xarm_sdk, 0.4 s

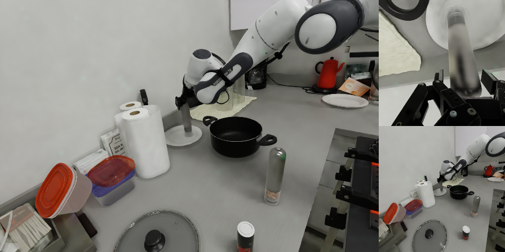R 895 -87 173, 54 -20 -82, 34 94 0, 65. Camera 250 595 549, 60 -65 -46, -77 -63 -11
arm.set_servo_cartesian([895.1, -86.7, 172.8, -179.9, 35.1, 160.1])
arm.set_gripper_position(635)

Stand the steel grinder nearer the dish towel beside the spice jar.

arm.set_servo_cartesian([895.9, -85.7, 172.5, -179.9, 35.0, 160.2])
arm.set_gripper_position(202)
